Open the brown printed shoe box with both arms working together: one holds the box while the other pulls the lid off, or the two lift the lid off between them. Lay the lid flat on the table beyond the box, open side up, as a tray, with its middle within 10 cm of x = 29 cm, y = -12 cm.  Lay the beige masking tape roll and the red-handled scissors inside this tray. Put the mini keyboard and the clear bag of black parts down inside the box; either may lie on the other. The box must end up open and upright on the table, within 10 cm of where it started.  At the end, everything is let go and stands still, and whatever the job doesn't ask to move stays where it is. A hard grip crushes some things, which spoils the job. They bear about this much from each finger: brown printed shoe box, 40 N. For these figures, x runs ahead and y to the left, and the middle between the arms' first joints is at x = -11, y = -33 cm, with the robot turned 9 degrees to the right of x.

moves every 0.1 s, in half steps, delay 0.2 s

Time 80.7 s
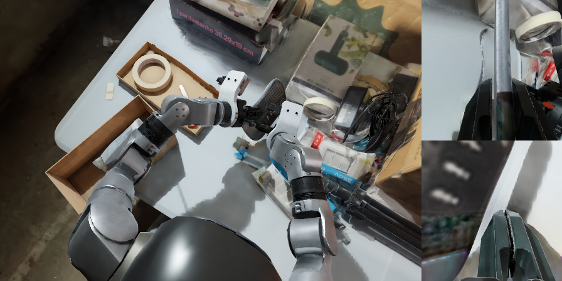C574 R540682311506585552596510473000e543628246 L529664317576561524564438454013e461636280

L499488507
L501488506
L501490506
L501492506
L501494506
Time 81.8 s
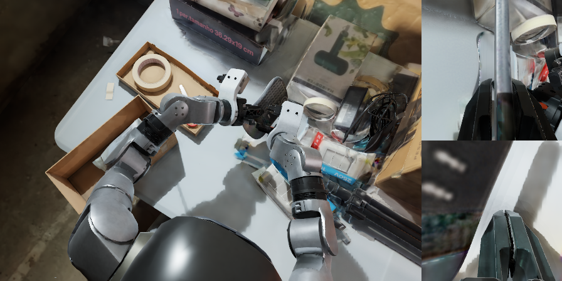C574 R540682312505585552596511473000e542628246 L529662318577558524562437453013e458636280

R516504496497502495500 L433454481511508494490
R518504495497504495500 L431454482512506493490
R512504496 L430456483511504494490
R507474478 L418448483512506493490
R502446461 L405442480514506492490e430482463
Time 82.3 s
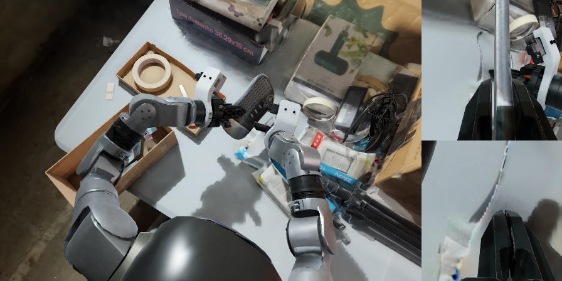C574 R538681312504585552596512474000e543628245 L515652314582552525556438445013e445634275

R492426456506492506514 L405444483517504493490e437484459
R484420466512486509509 L407456488517502498490
R492426468513484507506 L413464495514500501490
R494428463515480510515 L413474495510498506490
R499424460518476513516 L409482495507494510490
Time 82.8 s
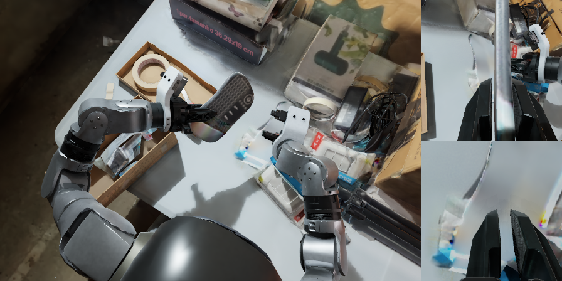C574 R540670303503584554597511477009e550631237 L499639308589541522544438435013e432631268

R501428459519476515509 L410488494506494511490
R496426459522472515518 L409494492504492516490
R497426456522472515517 L407502491501488522490
R501428456521474514510 L407506491498486526490
R495452473513482511500 L407512491496486527490
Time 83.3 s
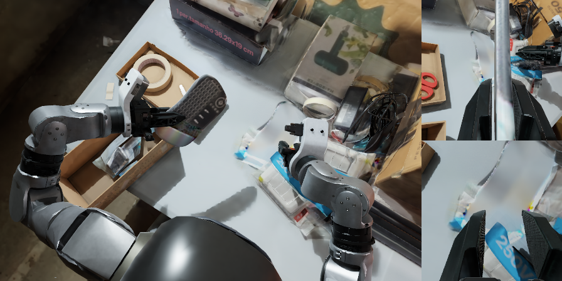C574 R542656294488577563598519495039e557630228 L482635303588542522545440434013e424625259

R494474489506490508500 L406516489496488527490e467448452
R494492497503496505500 L403522489495486528490e467442447
R499494498 L403520489496488527490
R502494499e510490493 L405514492500488525490
R504496500e511488492 L402520491498486526490
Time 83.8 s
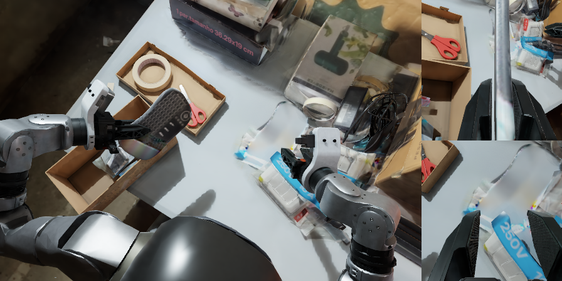C574 R541650290479572566597524505040e561628223 L466636297581553523555444438013e418617249

L403534489496486527490
R492496502 L407546487496488527490
L425544491497490524490
L445562491497494520490
L462578489497496515490
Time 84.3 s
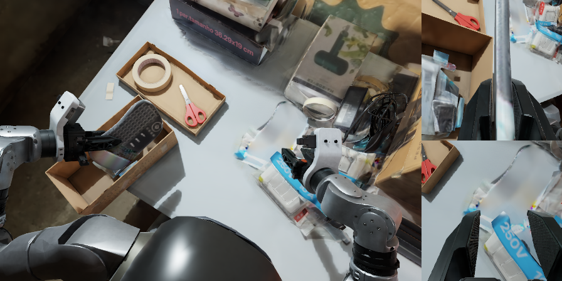C574 R541650290479572566597524505040e562627223 L452640293575562525562449440013e416613240

L466580487495496516490
L466584484495498516490
L469588480493500517490
L470592482493496517490
L473586483494496514490
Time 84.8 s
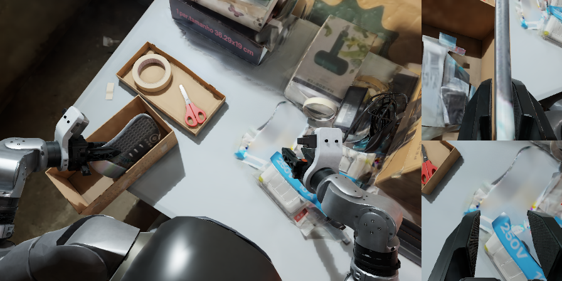C574 R541650290479572566597524505040e562627223 L450653290575562522560450438013e417616237

L471568488494494514490
L469554489492494515490
L467536490492494515490
L467526490494492514490
L468520492494492514540
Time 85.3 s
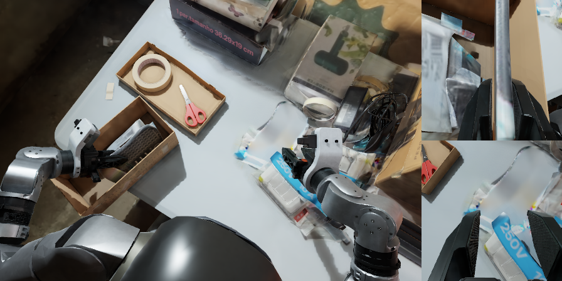C574 R542650290479572566597524505040e562627223 L451663289575563521560450437013e419620237

L468518492494494514540
L468518492494494514533
L469518494494494514514
L475516495496494514500
L483510498499496510500
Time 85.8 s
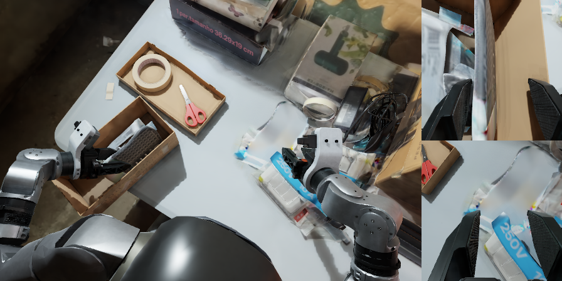C574 R542650290479572566597524505040e562627223 L449664288573565522562451439053e419620236

L490506499
L496502500
hold
hold
L487482500
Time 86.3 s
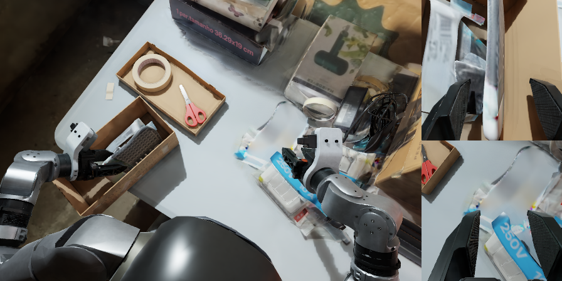C574 R542650290479572566597524505040e562627223 L447666288570568522565453440054e418618236

L476464502
L471448504498500496500
L476442506498498492500
L483454507499498494500
L491460505499496489500
L497464506497494486500
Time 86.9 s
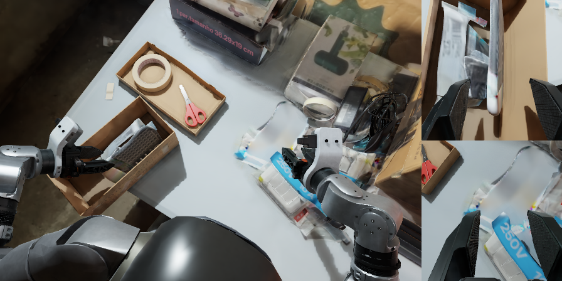C574 R542650290479572566597524505040e562627223 L441657288570569521565453441054e417614236

L497464504497494486500
L497470504496494488500
L499474503497496490500
L499478503497496490500
L499480503497496490500
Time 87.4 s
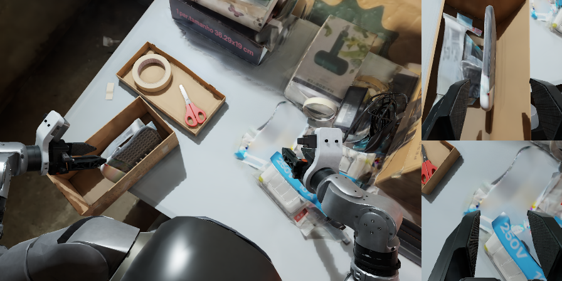C574 R542650290479572566597524505040e562627223 L440651289573564522563447444054e416611237

L499482503498496492500
L499482503498498492500
L500484500499498494500
L500488500
L500492500
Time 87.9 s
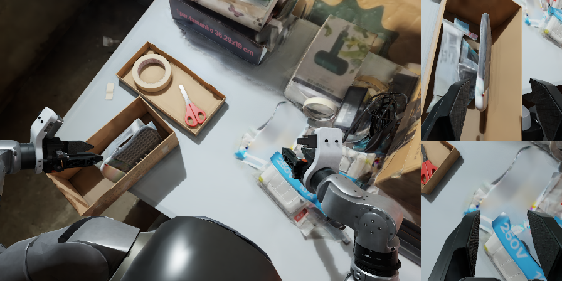C574 R542650290479572566597524505040e562627223 L440648289575562522562444445054e416610237

L503496501
L503496501
L503496501
L503496501
hold
hold
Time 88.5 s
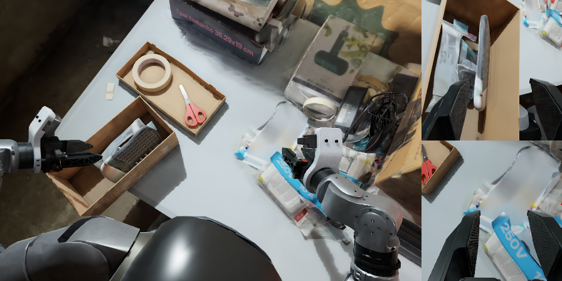C574 R542650290479572566597524505040e562627223 L440648289576561522562443446054e416610237

hold
hold
hold
hold
hold
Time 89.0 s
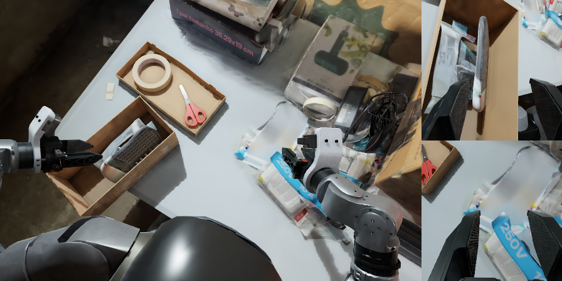C574 R542650290479572566597524505040e562627223 L440647289576561522562443446054e416610237

hold
hold
hold
hold
hold
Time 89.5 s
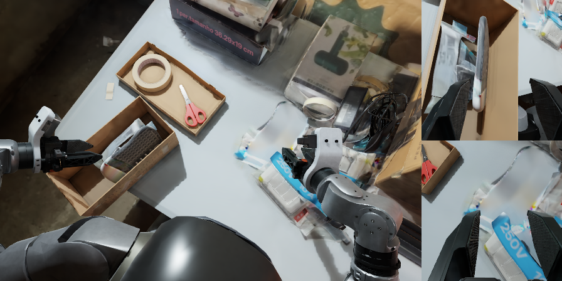C574 R542650290479572566597524505040e562627223 L440647289576561522562443446054e416610237

hold
hold
hold
hold
hold
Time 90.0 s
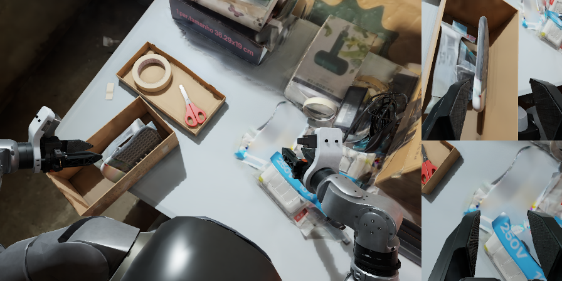C574 R542650290479572566597524505040e562627223 L440647289576561522562443446054e416610237

done
